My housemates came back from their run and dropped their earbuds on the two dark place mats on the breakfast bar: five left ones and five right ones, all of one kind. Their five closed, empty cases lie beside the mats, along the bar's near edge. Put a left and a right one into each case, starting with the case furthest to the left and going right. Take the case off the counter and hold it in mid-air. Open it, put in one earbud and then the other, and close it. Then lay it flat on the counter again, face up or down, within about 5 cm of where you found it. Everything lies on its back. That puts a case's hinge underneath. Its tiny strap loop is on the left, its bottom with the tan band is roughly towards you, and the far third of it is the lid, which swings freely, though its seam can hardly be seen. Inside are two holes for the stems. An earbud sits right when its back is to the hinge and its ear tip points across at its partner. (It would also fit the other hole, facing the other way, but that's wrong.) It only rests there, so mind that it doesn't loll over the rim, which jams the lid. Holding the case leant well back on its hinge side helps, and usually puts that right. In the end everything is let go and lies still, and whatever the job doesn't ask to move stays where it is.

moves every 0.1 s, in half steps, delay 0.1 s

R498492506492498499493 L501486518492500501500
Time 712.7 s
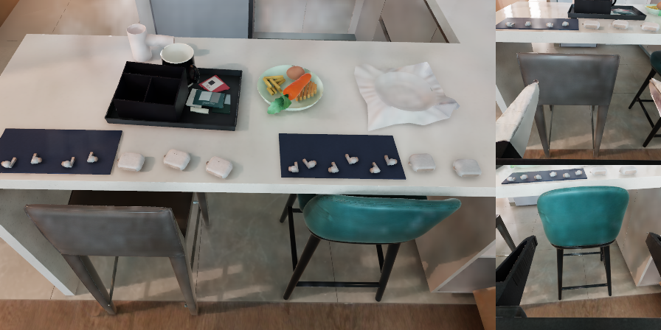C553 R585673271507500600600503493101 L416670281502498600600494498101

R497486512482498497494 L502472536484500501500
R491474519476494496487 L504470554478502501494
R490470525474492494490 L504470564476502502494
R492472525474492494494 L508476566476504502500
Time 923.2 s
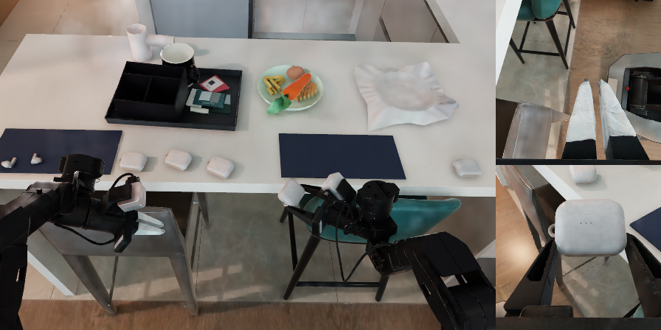C553 R527679359419522554556500583060 L458675336582556511514499401008

R580494521493524492490
R580494521493524492490
R580494523493524492490
R580492523494524494490
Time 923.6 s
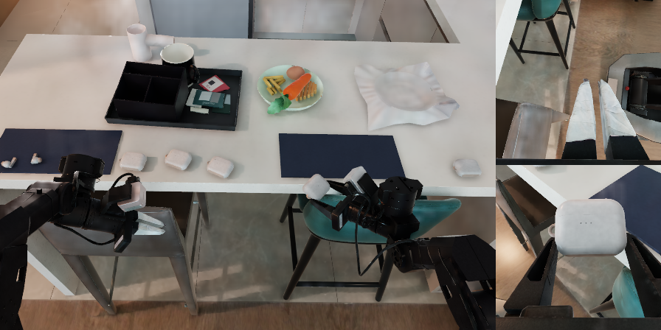C553 R542679363430530565568501573060 L458675336582556511514499401008

R580490523496524494490
R580492523496524494490
R580492523494524494490
R580494523494524494490
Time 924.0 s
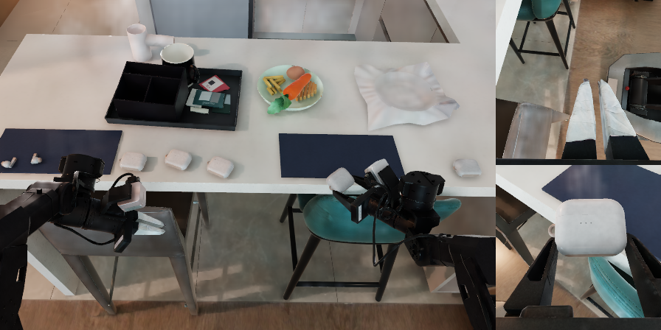C553 R556678368443536574579501561060 L458675336582556511514499401008

R580494523494524494490
R580496523492524495490
R580496523492524495490
R580498525494524496490
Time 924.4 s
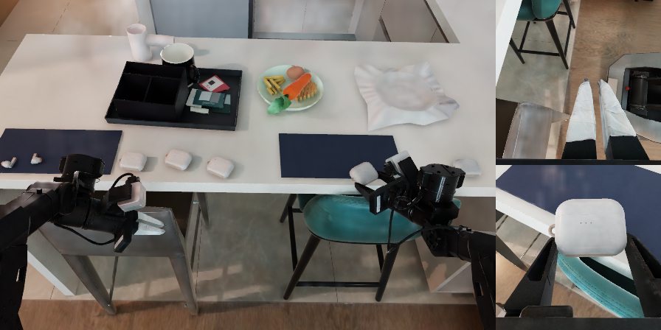C553 R572678373458543580589500546060 L458675336582556511514499401008

R580504525492524497490
R578506523490524497490
R578512525490524497490
R580514527490524499490
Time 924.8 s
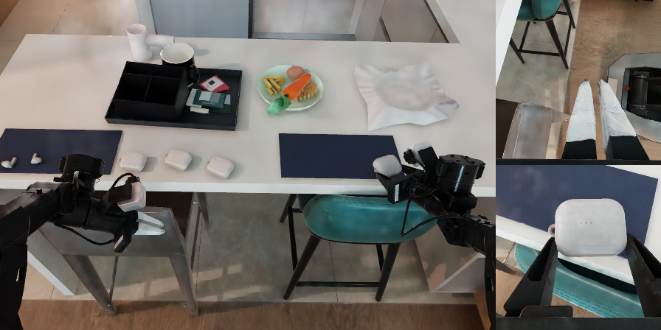C553 R584677377471547584594499533060 L458675336582556511514499401008

R578514525490524499490
R578520527490524499490
R574522529488524499490
R570526529488524499490
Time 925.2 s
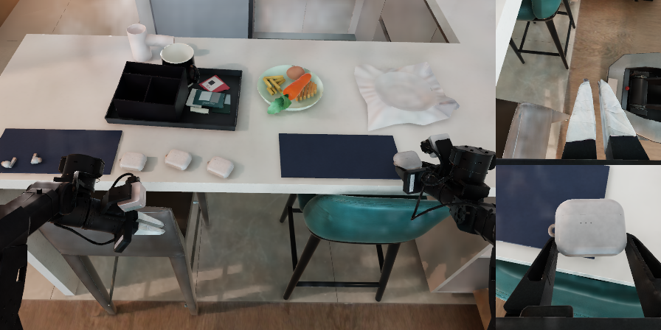C553 R598679382485552584598499518060 L458675336582556511514499401008

R547520517494514500490
R533524516496508502490
R529528516496508500490
R529528518496508500490
